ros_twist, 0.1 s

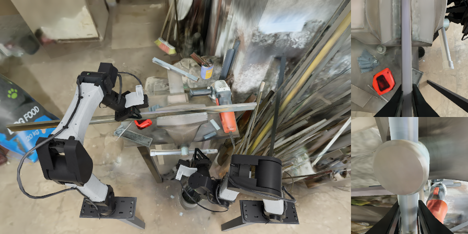R 220 -35 38, 96 19 -23, 26 -18 95, 21. L 303 197 201, 6 -54 -84, -99 -13 1, 10. Camera -120 39 892, 52 2 -86, 3 -100 -1

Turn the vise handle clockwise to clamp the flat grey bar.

right_twist: {linear: {x: 0.000, y: 0.000, z: 0.000}, angular: {x: 0.00, y: 0.04, z: -0.01}}
right_gripper: {position: 0.000}
left_twist: {linear: {x: 0.000, y: 0.000, z: 0.000}, angular: {x: 0.00, y: 0.00, z: 0.00}}
left_gripper: {position: 0.000}
